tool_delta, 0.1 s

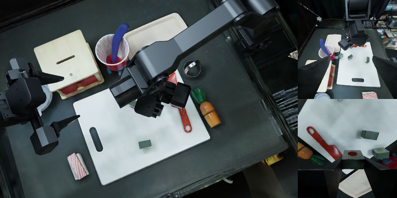R 18 764 194, 4 100 2, -94 3 34, 34. L -173 557 128, 71 61 34, 43 0 -90, 86. Camera 870, 0 98 22, 100 0 0

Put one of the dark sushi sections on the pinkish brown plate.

R493503500500500502493
